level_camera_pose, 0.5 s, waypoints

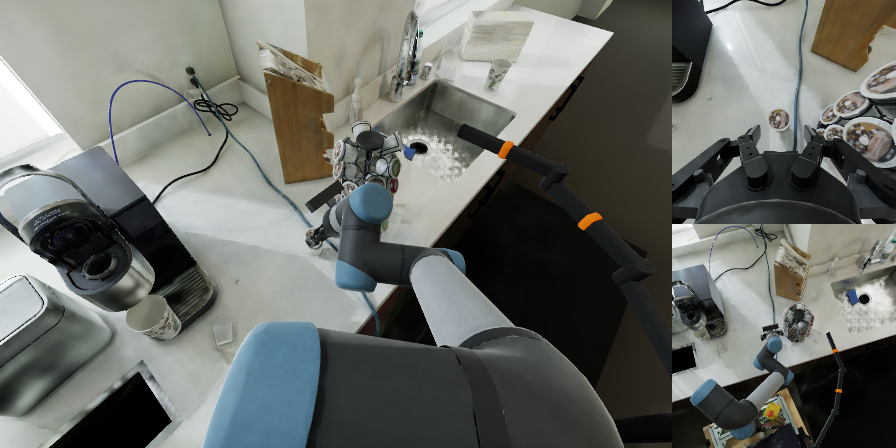R -34 684 458, -36 86 36, 71 0 70, 68. Camera 817, 0 82 58, 100 0 0
R491671364464586536571500570068

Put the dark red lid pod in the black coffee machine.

R511654350465586536571500570068
